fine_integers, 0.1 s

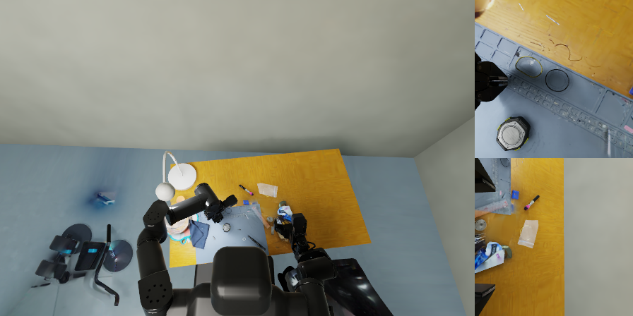R 353 -233 237, 78 11 -62, 14 -99 -1, 107. L 386 117 22, 0 0 -100, -82 -57 1, 1. Camera 75 17 1391, 45 -1 -89, 2 -100 2
35320,-23307,23712,-27606,-1852,-13461,10740,38551,11739,2234,27781,-14553,-39,65

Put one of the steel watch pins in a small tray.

35320,-23307,23711,-27606,-1852,-13461,10740,39982,12901,2605,26213,-17390,-31,0
